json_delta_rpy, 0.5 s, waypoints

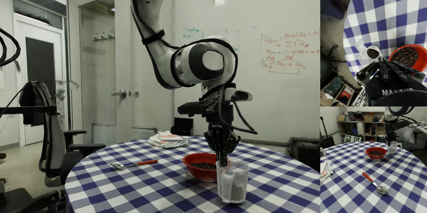R 546 -179 91, -4 -9 -99, 43 90 -10, 4. Camera 40 -391 294, 75 65 -8, 66 -76 0

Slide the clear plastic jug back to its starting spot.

{"arm": {"position": {"x": -4.8, "y": 11.4, "z": -12.9}, "rotation": {"roll": -0.2, "pitch": 0.5, "yaw": -12.0}, "grip": 0.00}}
